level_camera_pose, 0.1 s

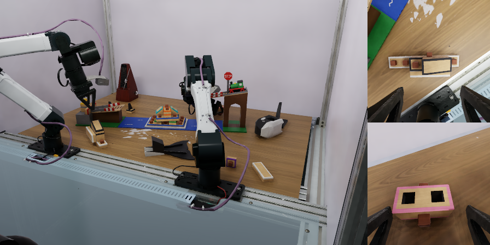R 150 466 1363, 70 48 53, 60 2 -80, 84. L -352 349 1073, 24 96 14, 49 0 -87, 67. Camera 503, 0 37 93, 100 0 0
R537617591570548553560502420084 L412587518524596514549500413067

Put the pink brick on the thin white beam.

R539619594567550555563501423086 L412587518524596514549500413066
